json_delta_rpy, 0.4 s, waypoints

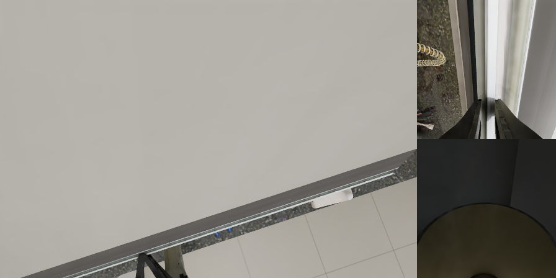R 389 -237 621, 94 -33 -7, -33 -94 1, 62. L -9 160 595, 100 1 7, -7 0 100, 10. Camera 62 14 1226, 17 -5 -98, -31 -95 0

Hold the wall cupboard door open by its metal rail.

{"right": {"position": {"x": -5.2, "y": 9.6, "z": -28.0}, "rotation": {"roll": 2.7, "pitch": 5.8, "yaw": 2.4}, "grip": 0.43}, "left": {"position": {"x": -1.2, "y": 0.1, "z": 4.8}, "rotation": {"roll": 0.0, "pitch": -1.0, "yaw": -0.4}, "grip": 0.00}}
